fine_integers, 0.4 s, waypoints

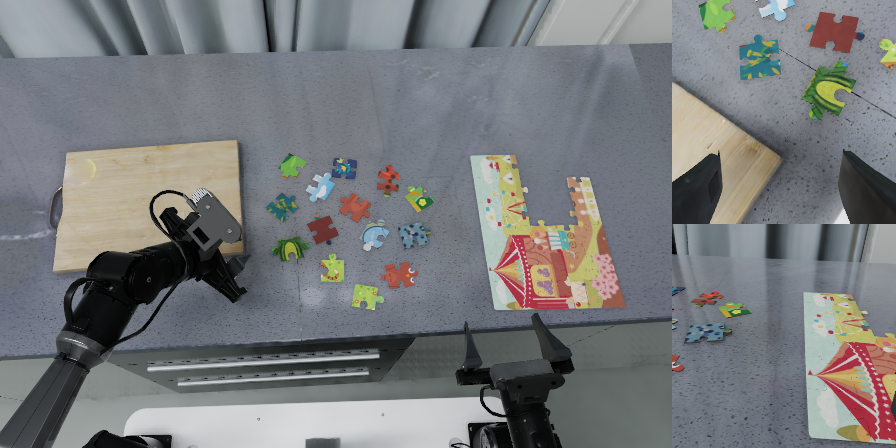R 171 -285 76, 99 5 -14, 6 -99 8, 104. L 304 139 111, 49 -39 -78, -75 -65 -14, 61. Camera -1 4 859, 41 -4 -91, -3 -100 3
17074,-28515,7572,23500,1612,20458,10420,30443,13904,11078,25456,-12304,9706,6141

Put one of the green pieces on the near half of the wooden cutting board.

17075,-28515,7576,23498,1612,20460,10420,32400,6101,9375,23257,-15118,6822,6139
